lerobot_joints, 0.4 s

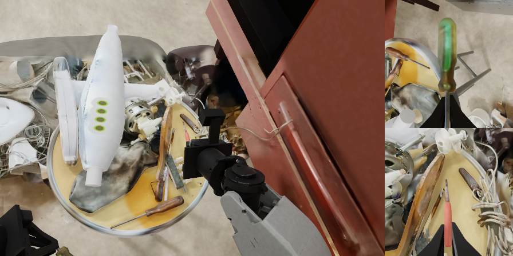R joints 15 -8 12 113 -31 -42 -30, 505 -162 64, 75 -1 -66, -12 -98 -13, 8. L joints 19 57 -50 -110 -33 -42 50, 393 141 82, -12 -59 -80, -20 80 -57, 5. Camera 286 34 600, 41 -34 -85, -37 -91 19
{"right_j1.pos": 15.3, "right_j2.pos": -7.9, "right_j3.pos": 12.1, "right_j4.pos": 113.5, "right_j5.pos": -30.8, "right_j6.pos": -41.8, "right_j7.pos": -30.3, "right_grip.pos": 9, "left_j1.pos": 18.9, "left_j2.pos": 57.3, "left_j3.pos": -49.6, "left_j4.pos": -110.0, "left_j5.pos": -33.0, "left_j6.pos": -42.4, "left_j7.pos": 50.2, "left_grip.pos": 6}

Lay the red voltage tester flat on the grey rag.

{"right_j1.pos": 16.5, "right_j2.pos": -9.8, "right_j3.pos": 14.0, "right_j4.pos": 115.2, "right_j5.pos": -32.8, "right_j6.pos": -40.1, "right_j7.pos": -33.1, "right_grip.pos": 5, "left_j1.pos": 18.9, "left_j2.pos": 57.3, "left_j3.pos": -49.6, "left_j4.pos": -110.0, "left_j5.pos": -33.0, "left_j6.pos": -42.4, "left_j7.pos": 50.2, "left_grip.pos": 0}
